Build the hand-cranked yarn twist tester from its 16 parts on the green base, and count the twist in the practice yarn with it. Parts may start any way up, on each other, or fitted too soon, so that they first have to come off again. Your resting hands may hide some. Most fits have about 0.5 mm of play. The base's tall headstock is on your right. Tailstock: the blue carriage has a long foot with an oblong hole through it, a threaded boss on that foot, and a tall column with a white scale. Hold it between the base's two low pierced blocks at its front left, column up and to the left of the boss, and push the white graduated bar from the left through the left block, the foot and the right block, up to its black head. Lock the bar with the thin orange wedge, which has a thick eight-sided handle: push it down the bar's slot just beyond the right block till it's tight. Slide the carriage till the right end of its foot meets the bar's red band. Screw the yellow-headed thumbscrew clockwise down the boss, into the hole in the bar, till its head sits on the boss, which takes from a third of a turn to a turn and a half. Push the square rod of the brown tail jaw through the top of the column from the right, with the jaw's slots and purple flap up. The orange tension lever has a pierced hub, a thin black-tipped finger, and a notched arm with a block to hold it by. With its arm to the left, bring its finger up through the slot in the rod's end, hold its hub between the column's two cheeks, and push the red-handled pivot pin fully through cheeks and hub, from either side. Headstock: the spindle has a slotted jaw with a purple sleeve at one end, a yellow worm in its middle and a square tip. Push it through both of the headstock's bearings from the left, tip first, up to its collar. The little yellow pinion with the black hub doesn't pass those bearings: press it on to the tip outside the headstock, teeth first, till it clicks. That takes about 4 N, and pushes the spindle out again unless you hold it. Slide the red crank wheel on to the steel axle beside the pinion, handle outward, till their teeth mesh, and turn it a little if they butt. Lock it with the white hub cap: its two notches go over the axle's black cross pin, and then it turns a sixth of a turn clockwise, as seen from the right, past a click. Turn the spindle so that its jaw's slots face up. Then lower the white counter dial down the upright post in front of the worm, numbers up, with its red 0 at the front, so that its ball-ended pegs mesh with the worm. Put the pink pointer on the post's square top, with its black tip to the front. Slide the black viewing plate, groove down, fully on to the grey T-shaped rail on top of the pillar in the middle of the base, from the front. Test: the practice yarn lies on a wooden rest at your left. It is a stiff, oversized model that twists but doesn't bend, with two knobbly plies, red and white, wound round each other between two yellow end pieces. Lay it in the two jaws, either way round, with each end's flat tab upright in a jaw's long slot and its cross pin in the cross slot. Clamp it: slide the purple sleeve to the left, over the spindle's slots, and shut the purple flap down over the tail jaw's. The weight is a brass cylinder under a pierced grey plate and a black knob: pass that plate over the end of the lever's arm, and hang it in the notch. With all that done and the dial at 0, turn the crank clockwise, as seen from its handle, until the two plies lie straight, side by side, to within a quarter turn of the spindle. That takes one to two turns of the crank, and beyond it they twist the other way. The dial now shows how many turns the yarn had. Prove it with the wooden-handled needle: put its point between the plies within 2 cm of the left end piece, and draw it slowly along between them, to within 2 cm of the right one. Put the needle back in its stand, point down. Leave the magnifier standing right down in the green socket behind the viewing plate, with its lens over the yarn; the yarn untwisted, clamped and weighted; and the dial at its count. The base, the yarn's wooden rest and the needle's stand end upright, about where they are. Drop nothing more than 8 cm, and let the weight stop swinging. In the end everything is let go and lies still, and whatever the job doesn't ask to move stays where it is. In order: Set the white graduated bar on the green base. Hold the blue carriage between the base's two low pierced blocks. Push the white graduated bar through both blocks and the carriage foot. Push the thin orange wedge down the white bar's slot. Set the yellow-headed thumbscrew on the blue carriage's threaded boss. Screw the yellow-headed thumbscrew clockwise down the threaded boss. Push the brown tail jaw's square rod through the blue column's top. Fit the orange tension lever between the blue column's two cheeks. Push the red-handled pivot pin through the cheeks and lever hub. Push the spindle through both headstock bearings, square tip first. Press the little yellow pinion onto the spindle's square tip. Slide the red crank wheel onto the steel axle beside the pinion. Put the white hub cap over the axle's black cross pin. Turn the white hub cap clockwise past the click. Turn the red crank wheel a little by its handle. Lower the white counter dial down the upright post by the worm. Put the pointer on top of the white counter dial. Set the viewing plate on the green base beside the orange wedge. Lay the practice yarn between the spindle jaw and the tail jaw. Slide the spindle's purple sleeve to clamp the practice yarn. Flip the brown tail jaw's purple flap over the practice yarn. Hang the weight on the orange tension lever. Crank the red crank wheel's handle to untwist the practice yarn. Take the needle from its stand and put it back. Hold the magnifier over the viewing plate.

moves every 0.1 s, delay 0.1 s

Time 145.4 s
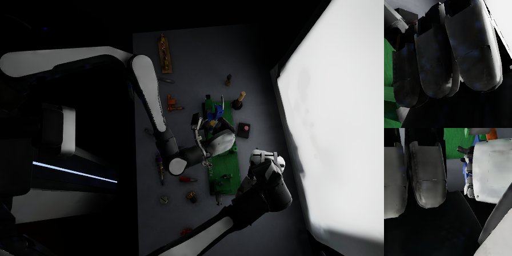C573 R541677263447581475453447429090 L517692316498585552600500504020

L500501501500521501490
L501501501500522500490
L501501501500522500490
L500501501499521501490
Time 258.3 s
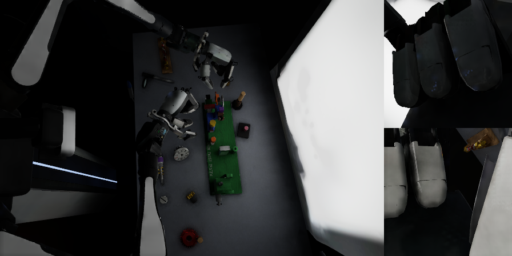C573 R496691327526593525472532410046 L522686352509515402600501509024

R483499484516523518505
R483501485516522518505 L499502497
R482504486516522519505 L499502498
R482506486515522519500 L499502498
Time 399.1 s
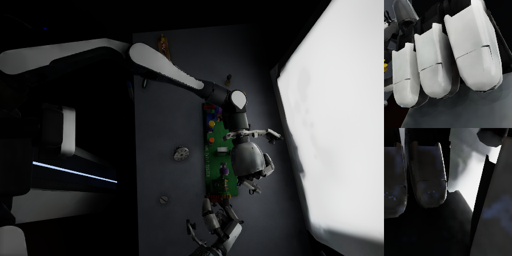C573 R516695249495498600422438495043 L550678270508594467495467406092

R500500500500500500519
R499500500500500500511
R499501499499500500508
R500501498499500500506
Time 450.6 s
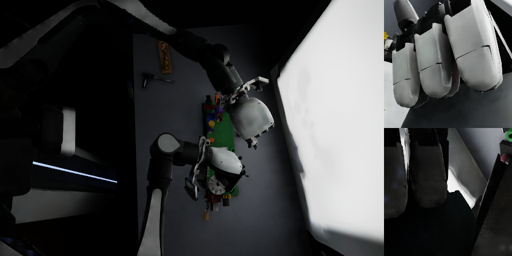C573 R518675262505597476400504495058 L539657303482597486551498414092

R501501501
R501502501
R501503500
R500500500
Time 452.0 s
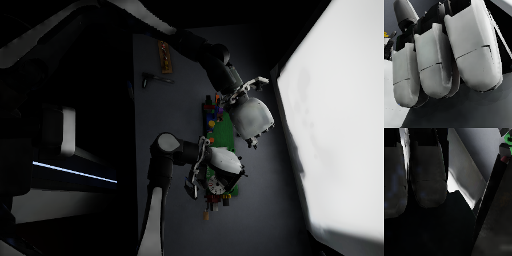C573 R518677262506597475400505495058 L539657303482597486551498414092

R501508500
R501507500
R502507500
R502508500
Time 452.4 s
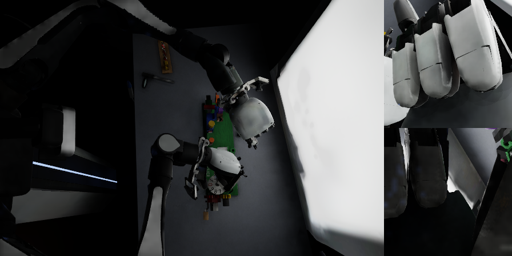C573 R518679262506597475400505495058 L539657303482597486551498414092

R501507500
R501504500
R501502500
R502501500
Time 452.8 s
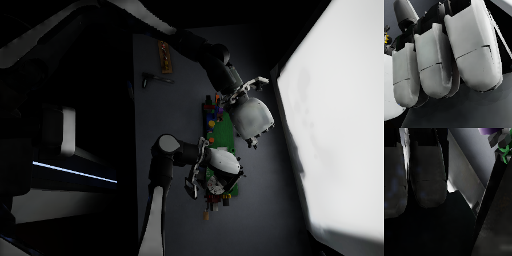C573 R518681262506597475400505495058 L539657303482597486551498414092

R502501500
R501502500
R500500500
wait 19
R500501500
hold
hold
R500500500
hold
hold
hold
hold
hold
hold
hold
R500500500500500500523
R500500500500500500523
R500500500500500500519
R498500497499501500511
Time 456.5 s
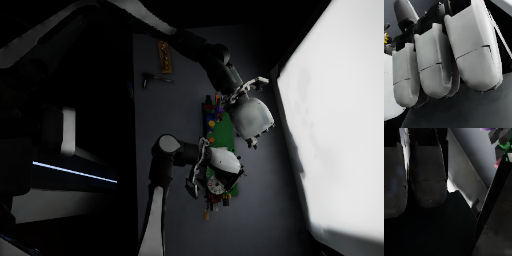C573 R519681263507597476400505494066 L539657303482597486551498414092

R498500498499501500508
R499500498499500501506
R499500500499500500505
hold
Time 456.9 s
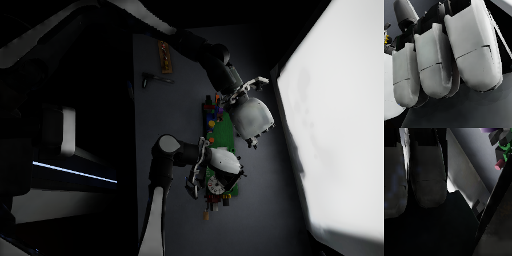C573 R519681263506597476400505495071 L539657303482597486551498414092

hold
hold
hold
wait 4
R499487499500500500521
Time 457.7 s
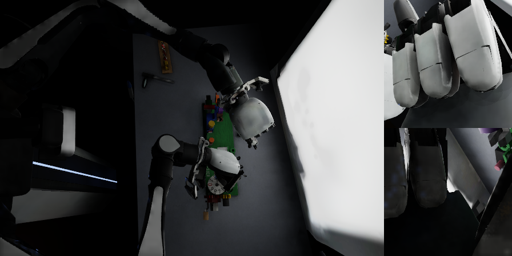C573 R518681263506597476400505495071 L539657303482597486551498414092

R498474498500500500521
R496461495501500499515
R494454492502500498510
R496469493502501498507
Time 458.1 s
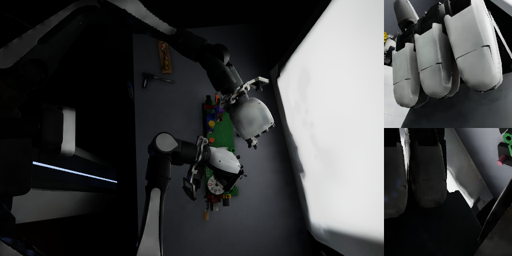C573 R517673262505596474400504494086 L539657303482597486551498414092

R499485496502501499505
R500496498
hold
hold
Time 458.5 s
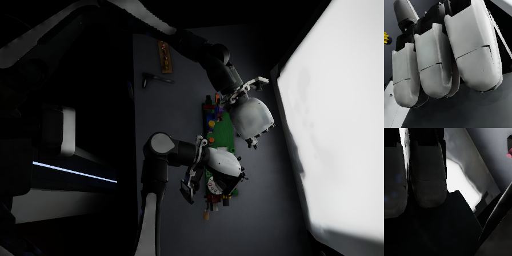C573 R516667260506597475400505496088 L539657303482597486551498414092

hold
hold
L510518514503491498460
L519535528505482496460
L523545536508476495460
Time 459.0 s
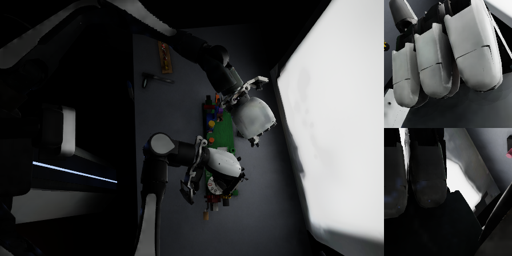C573 R516667260506597475400505496089 L541660306484598486558497418075

L522544534509473494473
L524538530511475492485
L520526518508483492494
L524534523510478491500
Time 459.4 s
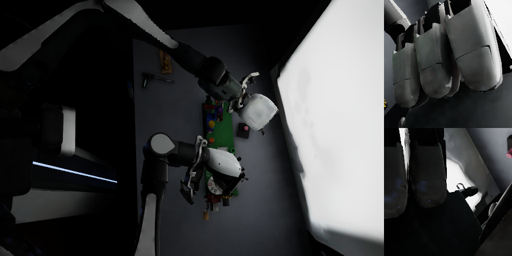C573 R516667260506597475400505496089 L547674318490599489580502440040

L529545533511475491500
L535555541513471491500
L529544533511478492500
L520529521509487493500
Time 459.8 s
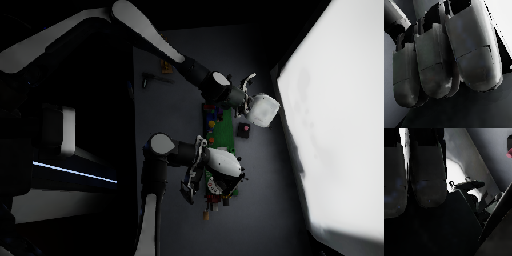C573 R516667260506597476400505496089 L555687328498600495594500465040

L510513507507496496500
L503503498
L501500496
L501500498
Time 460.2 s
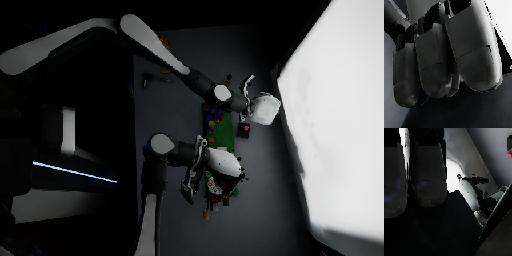C573 R516667260506597476400505496089 L557691330501600501595500469040

hold
hold
hold
hold
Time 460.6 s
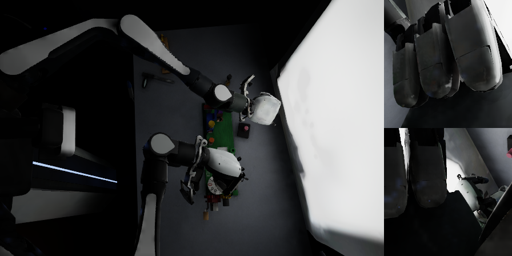C573 R516667260506597476400505496089 L557691330501600501595499469040

hold
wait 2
L494505487500500500494
L489510474499501500494
L488512469
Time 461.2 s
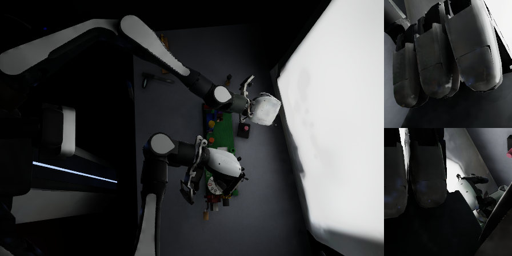C573 R516667260506597476400505496089 L556691329502600501596498470037

L487519469
L489521476
L491521483
L494514488
